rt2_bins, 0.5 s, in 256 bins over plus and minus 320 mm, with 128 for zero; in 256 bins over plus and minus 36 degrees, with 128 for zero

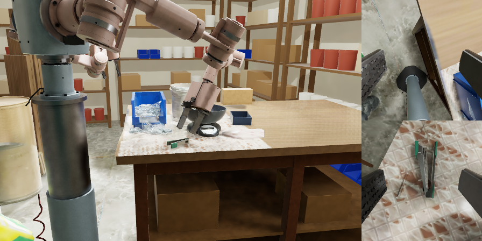R 375 -267 67, -50 5 -87, 13 99 -2, 82. L 421 408 210, 27 -2 -96, 61 -77 19, 82. Camera -337 -1052 387, 63 73 -26, 76 -66 0

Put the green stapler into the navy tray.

0 128 129 126 131 129 135 17 128 128 128 128 128 128 1
